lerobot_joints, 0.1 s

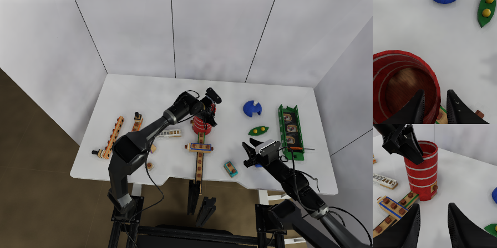R joints 34 39 -27 -6 14 5, 219 -165 226, 77 52 -37, 56 -83 0, 27. L joints -41 107 -98 -4 55 12, 362 -21 174, 32 -40 -86, -78 -62 0, 21. Camera -149 49 993, 49 3 -87, 7 -100 1
{"right_j1.pos": 34.0, "right_j2.pos": 38.6, "right_j3.pos": -27.4, "right_j4.pos": -5.7, "right_j5.pos": 14.5, "right_j6.pos": 5.1, "right_grip.pos": 27, "left_j1.pos": -40.9, "left_j2.pos": 106.6, "left_j3.pos": -98.4, "left_j4.pos": -3.6, "left_j5.pos": 55.1, "left_j6.pos": 12.3, "left_grip.pos": 21}

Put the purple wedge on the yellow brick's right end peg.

{"right_j1.pos": 34.0, "right_j2.pos": 38.6, "right_j3.pos": -27.4, "right_j4.pos": -5.7, "right_j5.pos": 14.5, "right_j6.pos": 5.1, "right_grip.pos": 28, "left_j1.pos": -40.9, "left_j2.pos": 105.8, "left_j3.pos": -98.9, "left_j4.pos": -3.6, "left_j5.pos": 56.6, "left_j6.pos": 11.7, "left_grip.pos": 22}
